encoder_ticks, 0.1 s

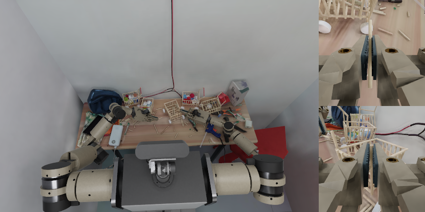R joints 124 -72 42 65 -65 27 -88, 504 -157 134, 52 82 -24, 85 -52 7, 3. L joints -121 -100 131 -80 -45 70 24, 469 25 107, 7 -76 -65, -95 -26 20, 3. Camera -147 7 1267, 52 -1 -85, -4 -100 -2
3463,1228,2528,2783,1303,2351,1051,3,669,909,3542,1141,1539,2845,2323,3

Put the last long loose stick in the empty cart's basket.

3463,1228,2528,2783,1303,2351,1051,2,669,884,3543,1136,1567,2838,2258,0
